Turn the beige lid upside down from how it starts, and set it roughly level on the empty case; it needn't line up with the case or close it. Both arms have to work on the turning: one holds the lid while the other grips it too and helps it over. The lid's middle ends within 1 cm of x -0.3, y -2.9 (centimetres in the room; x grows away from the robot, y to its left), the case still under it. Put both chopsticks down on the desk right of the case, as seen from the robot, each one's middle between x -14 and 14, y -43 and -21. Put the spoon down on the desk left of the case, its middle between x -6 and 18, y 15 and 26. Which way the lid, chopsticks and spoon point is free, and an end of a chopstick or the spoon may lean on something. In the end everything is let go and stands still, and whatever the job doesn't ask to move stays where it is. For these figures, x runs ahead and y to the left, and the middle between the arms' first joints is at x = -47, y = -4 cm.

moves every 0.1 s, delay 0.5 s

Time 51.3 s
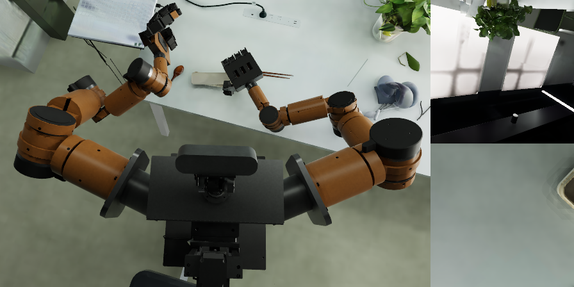C576 R517807400500600500482500402049e616758348 L460749440580456542509577563088e387767350

R500502500
R500502500
R500503500
R500500500
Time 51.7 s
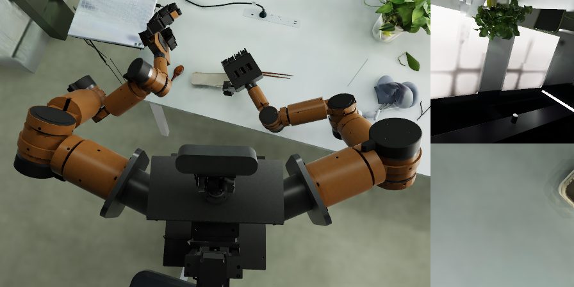C576 R517808400500600500482500402049e616760347 L460749440580456542509577563088e387767350

R500500500
R500500500
R500498500
R500498500
